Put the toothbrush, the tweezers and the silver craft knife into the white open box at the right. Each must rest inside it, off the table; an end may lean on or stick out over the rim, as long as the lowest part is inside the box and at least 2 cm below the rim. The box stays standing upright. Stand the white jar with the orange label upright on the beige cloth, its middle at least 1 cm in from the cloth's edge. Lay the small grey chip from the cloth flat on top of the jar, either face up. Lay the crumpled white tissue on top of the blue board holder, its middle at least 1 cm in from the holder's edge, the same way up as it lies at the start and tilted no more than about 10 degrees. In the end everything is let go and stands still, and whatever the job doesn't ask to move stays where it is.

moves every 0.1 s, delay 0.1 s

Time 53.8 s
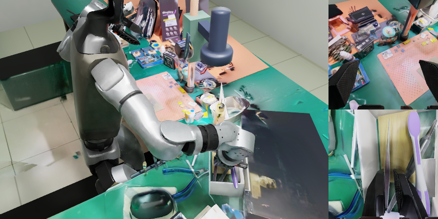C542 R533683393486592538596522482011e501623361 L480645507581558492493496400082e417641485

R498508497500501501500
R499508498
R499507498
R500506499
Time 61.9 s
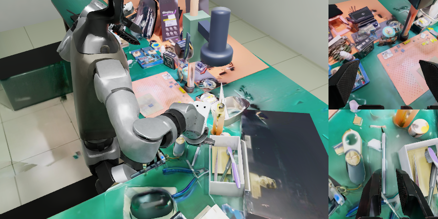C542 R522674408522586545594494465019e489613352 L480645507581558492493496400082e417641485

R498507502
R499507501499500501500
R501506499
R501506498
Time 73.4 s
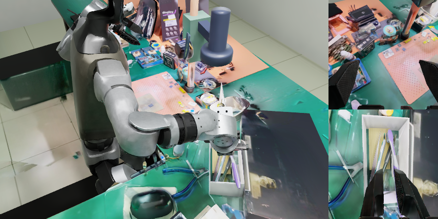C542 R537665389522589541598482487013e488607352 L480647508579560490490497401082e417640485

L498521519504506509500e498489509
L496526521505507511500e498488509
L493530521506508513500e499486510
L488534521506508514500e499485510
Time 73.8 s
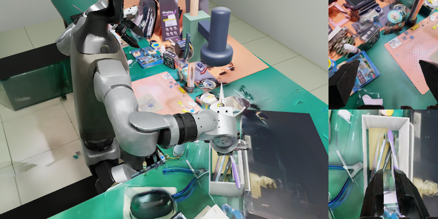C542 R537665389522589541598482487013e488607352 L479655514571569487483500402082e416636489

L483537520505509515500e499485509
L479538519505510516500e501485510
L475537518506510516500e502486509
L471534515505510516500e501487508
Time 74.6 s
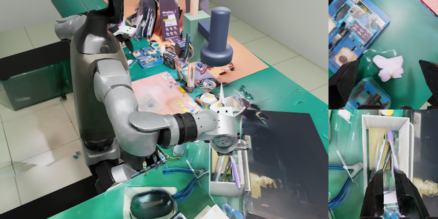C542 R537665389522589541598482487013e488607352 L462679525536592484460500408082e417627494

L485508505502504505500e501495502
L494503503e500497501
L499499503
L501498503
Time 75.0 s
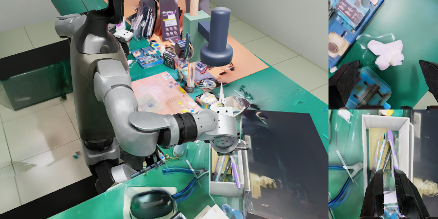C542 R537665389522589541598482487013e488607352 L457682526529594484456498410082e417625495

L500498503
L500498502
L501498502
L501498502
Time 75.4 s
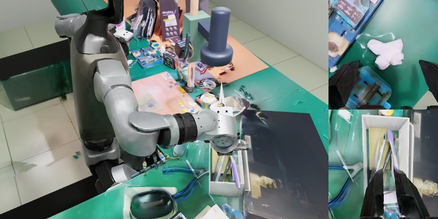C542 R537665389522589541598482487013e488607352 L456682526529594484456498410082e417625495

L502498502
L501498502
hold
hold
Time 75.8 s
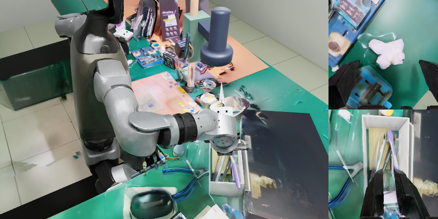C542 R537665389522589541598482487013e488607352 L457682527529594485456499410082e417625495

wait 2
L502503499500494500494
L505506499500489500494
L507510498499490500488
L506512497499494500488
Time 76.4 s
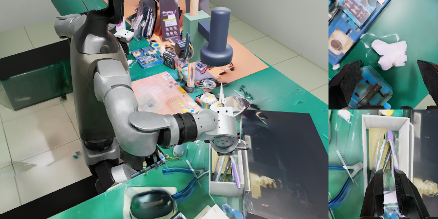C542 R537665389522589541598482487013e488607352 L458683527530595488463500407075e417625495

L503510496499498500492
L500508496
L501507496
L501506497499500501494
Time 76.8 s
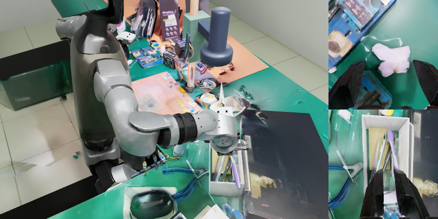C542 R537665389522589541598482487013e488607352 L459685527531594489466500406066e417627495

L499505497499500501494
L498503498499500501488
L498502498499500501488
L499502498499500500488
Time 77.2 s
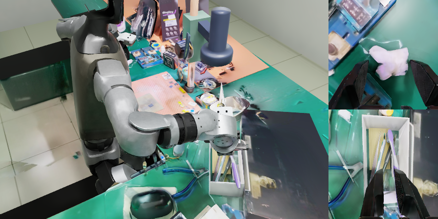C542 R537665389522589541598482487013e488607352 L459686527531594488466499406054e418627495

L499502498500500500488
L499502499500500500488
L500501499500500500490
L500501499499500500494
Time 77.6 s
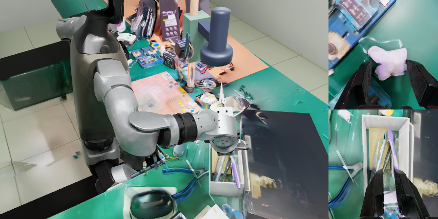C542 R537665389522589541598482487013e488607352 L459686527531594488466499406045e418627495

L500501499499500500494
L500495500500500500494
L502489501500500500504
L503483502
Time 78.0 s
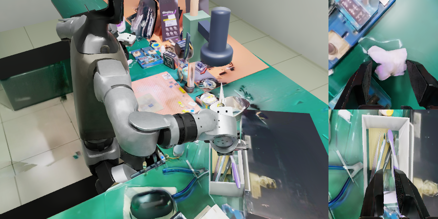C542 R537665389522589541598482487013e488607352 L459686526530594488466499406045e418627495

L505485503
L506484503
L506483503
L506482504
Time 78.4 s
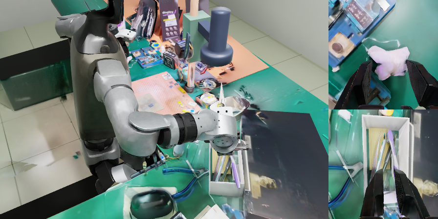C542 R537665389522589541598482487013e488607352 L459682527530595488466498406045e417625496

L505488503
L504493502
L502496501
L502496501
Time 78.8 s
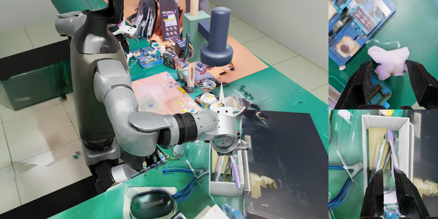C542 R537665389522589541598482487013e488607352 L460679527530595488466499406045e417624496

L503497501
L503497501
L502498501
L501498501
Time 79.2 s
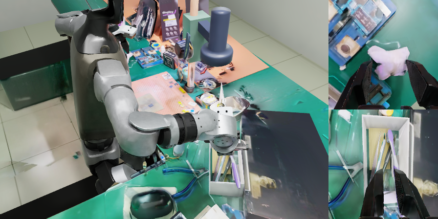C542 R537665389522589541598482487013e488607352 L460678527530595488467499406045e417623496

hold
hold
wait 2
L506500502
L512500504
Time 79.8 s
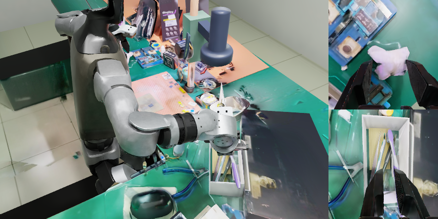C542 R537665389522589541598482487013e488607352 L462677528531594488466500406045e418623497

L514502504
L511504504
L511504504
L508503503
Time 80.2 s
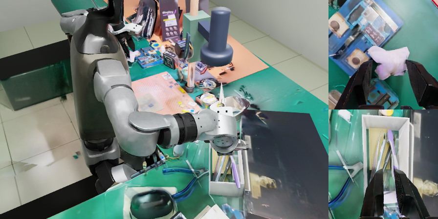C542 R537665389522589541598482487013e488607352 L467677529532594488465500406045e421624499

L509503503
L510503504
L513503505
L512504505
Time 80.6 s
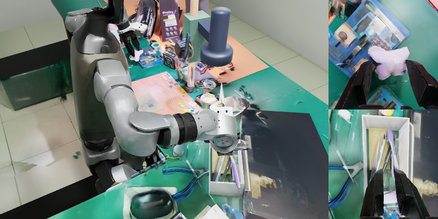C542 R537665389522589541598482487013e488607352 L473677531532594488465500406044e426624501

L512504505
L511504505
L510504505500499503500
L505504503500499503500
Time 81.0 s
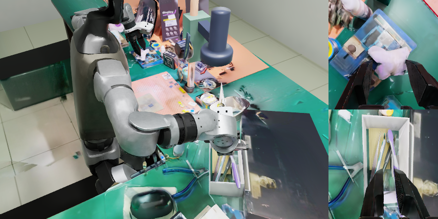C542 R537665389522589541598482487013e488607352 L478677532533594487466499406044e431625503

L505505504500499503500
L508505505
L512506506
L505507503
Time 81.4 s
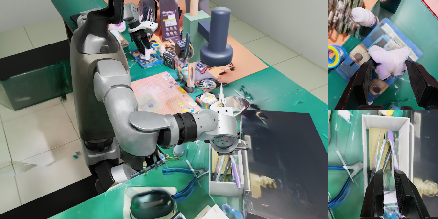C542 R537665389522589541598482487013e488607352 L482677533533594488467500406044e435625504

L500511501e506500501
L499514500e504501500
L501512500
L501509501
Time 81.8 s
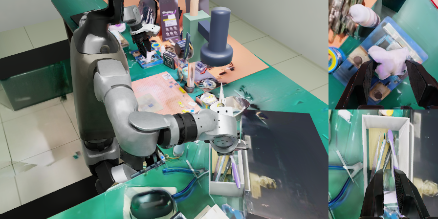C542 R537665389522589541598482487013e488607352 L483681534530594488467498406044e438626505

L500506500500501500514
L501503500501501500513
L501501500501500501508
hold
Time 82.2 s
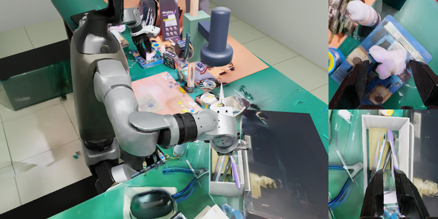C542 R537665389522589541598482487013e488607352 L483682534531594487466498406056e438627505

hold
hold
L500495498
L498489496
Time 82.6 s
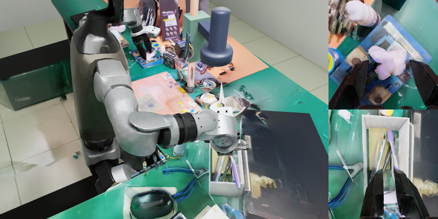C542 R537665389522589541598482487013e488607352 L483683534530595488466498406056e438626505

L498484495
L501481495
L501481495
L501483496
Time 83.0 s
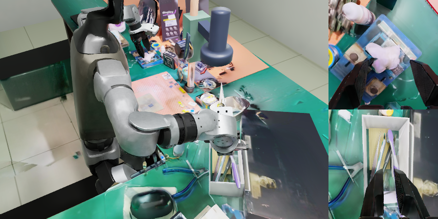C542 R537665389522589541598482487013e488607352 L481678532528595488466498406056e435624505

L500484494
L498485492
L498484490
L500483491501500497500
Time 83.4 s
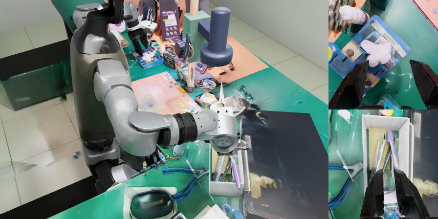C542 R537665389522589541598482487013e488607352 L479674529528595487467497406056e431621504

L500483491501500497500
L502487495
L503491499
L502496501
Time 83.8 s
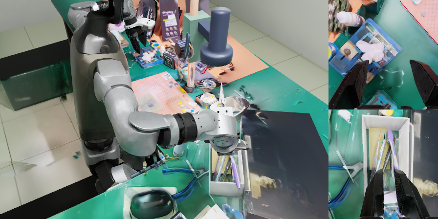C542 R537665389522589541598482487013e488607352 L478670526529595488466499406056e428619503

L501498501
hold
hold
hold
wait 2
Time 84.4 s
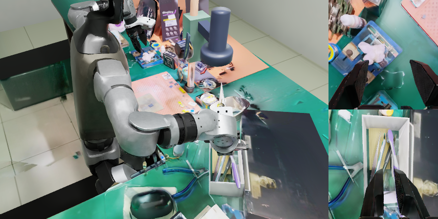C542 R537665389522589541598482487013e488607352 L479670527530595489467499406056e428619503

hold
L501501498500501500500e500500500
L506505493501505500500e501500501
L512511484502510499500e503501501
L518517473503516499500e505501502
L521521462502520497500e506501502
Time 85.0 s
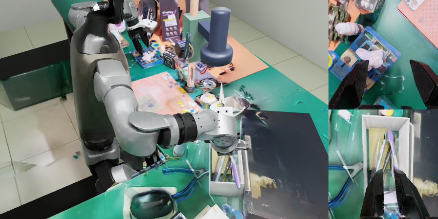C542 R537665389522589541598482487013e488607352 L482671523531594488460501408056e429619503

L522523450501522496500e507501502
L520524439498523495500e507502502
L517522430496523494500e508502503
L510519424493522493500e508501502
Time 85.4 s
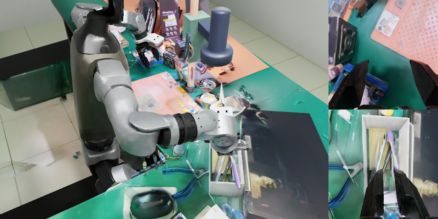C542 R537665389522589541598482487013e488607352 L491679503534592480436507424056e432619504

L501515420489520493500e507500502
L495509420487517493500e506500502
L490503424486513494500e505500501
L486499431485509496500e505501501
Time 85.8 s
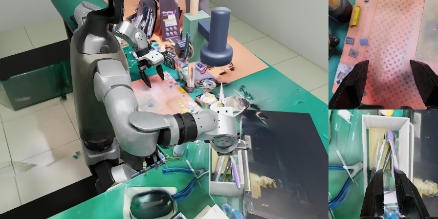C542 R537665389522589541598482487013e488607352 L492682480536586465423506436056e434619505

L484496442486507498500e504500501
L486495455488505499500e503500501
L489496469492503500500e502501500
L492498482495502501500e501501500
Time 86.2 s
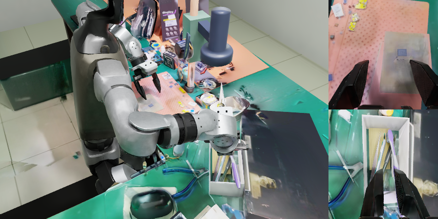C542 R537665389522589541598482487013e488607352 L489680462537578450419502442056e435619505

L494500490497501501500
L495501494
L496500495
L496500494
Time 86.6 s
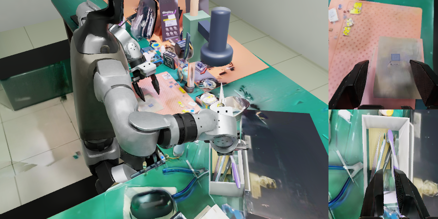C542 R537665389522589541598482487013e488607352 L488680461537578450419501442056e435619505

L496500494
L497500495
L498500497
L499500498
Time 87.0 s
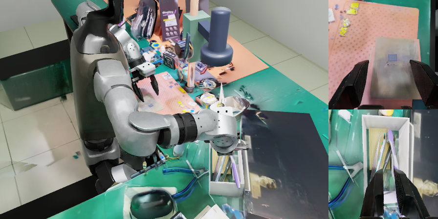C542 R537665389522589541598482487013e488607352 L487680460536578449418500443056e435619505

hold
hold
hold
L501504497500501501494
L501508495500502500494
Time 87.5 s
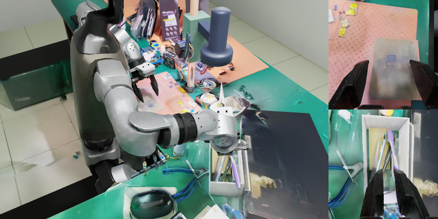C542 R537665389522589541598482487013e488607352 L487680459536577448418499443055e435620505

L501511495501502501488
L500514498502502501488
L500513500502502501488
L500513502502501501488
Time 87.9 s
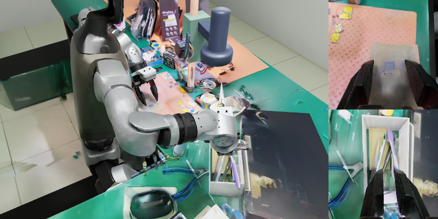C542 R537665389522589541598482487013e488607352 L488683456535576446417499445040e436625505

L500510503502500501488
L500508503502500500488
L500507503502500500493
L500506502
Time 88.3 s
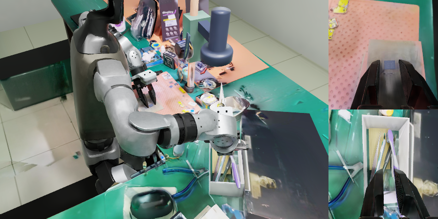C542 R537665389522589541598482487013e488607352 L488686456534577447417499445024e436627504

L500504502500500500488
L500503502500500501494
L498503502501500501490
L497503502501500502491
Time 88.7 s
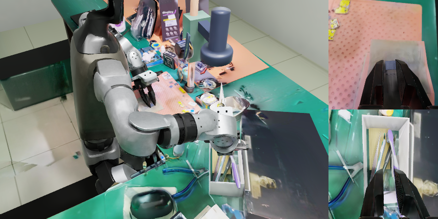C542 R537665389522589541598482487013e488607352 L489686456535577446416500445013e436628504

L497503502501500502492
L497503501501500502495
L497503501501500502495
L498500501501500501504
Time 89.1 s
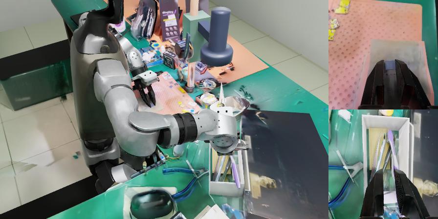C542 R537665389522589541598482487013e488607352 L489686457535577446416500445013e436627504

L498497501
L498494501
L499492501
L502486500
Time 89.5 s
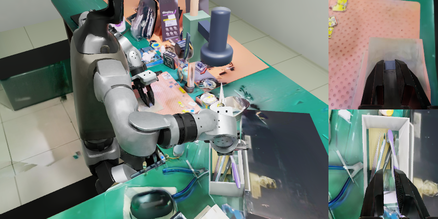C542 R537665389522589541598482487013e488607352 L487686457534578448416499445013e436626504

L504481499
L506478498499500497500
L506483498499500497500
L506489498498500497500
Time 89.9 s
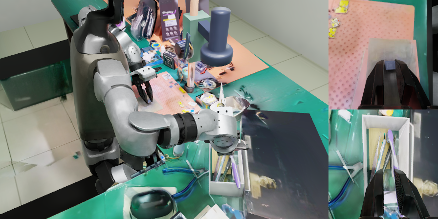C542 R537665389522589541598482487013e488607352 L486682457532579448416498445013e436623505

L507493498499500497500
L507494498499500497500
L506495499499499497500
L505495498499500497500
